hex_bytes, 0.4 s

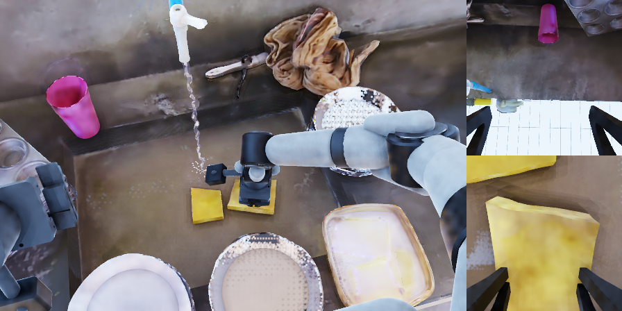R 50 881 407, 1 100 0, 8 0 100, 54. L -243 411 202, -19 62 76, -96 3 -26, 89. Camera 906, 0 86 50, 100 0 0

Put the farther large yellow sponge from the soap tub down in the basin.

7F98017FD7EB7E17F902A800800800800800800006
